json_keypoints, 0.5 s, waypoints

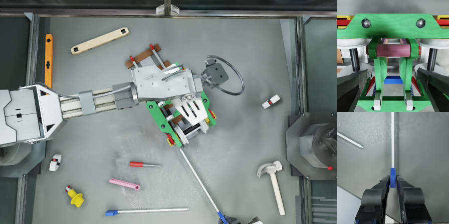R -214 -166 51, 22 14 -96, 52 -85 -1, 9. L 112 -32 122, 1 0 -100, -85 -53 0, 66. Camera -4 0 845, 13 -1 -99, 1 -100 1
{"right": {"points": [-240.8, -183.6, 166.9, -221.8, -154.2, 51.2, -206.8, -178.5, 51.0]}, "left": {"points": [111.8, -31.7, 242.0, 76.0, -54.7, 121.8, 149.0, -8.8, 122.2]}}

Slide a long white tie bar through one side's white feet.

{"right": {"points": [-240.5, -183.6, 167.0, -219.2, -157.9, 51.3, -208.8, -175.0, 51.2]}, "left": {"points": [111.7, -32.4, 222.8, 75.7, -55.5, 102.5, 149.2, -9.2, 103.1]}}
